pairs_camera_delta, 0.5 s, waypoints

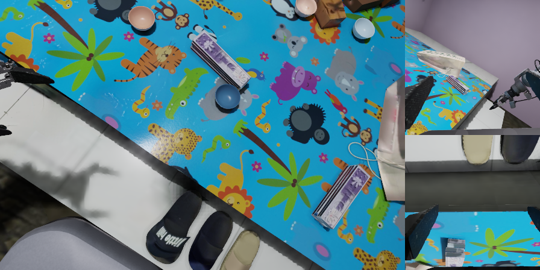R 192 375 609, 6 -12 99, -82 -57 -2, 100. L -229 -42 333, 99 13 3, -7 73 -68, 100. Camera 931, 16 -19 -97

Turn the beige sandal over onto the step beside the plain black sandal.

R: position x=+1 y=-2 z=-1 rotation rx=+0.1 ry=+0.1 rz=+0.0 grip=+1 | L: position x=+0 y=+0 z=+0 grip=+1
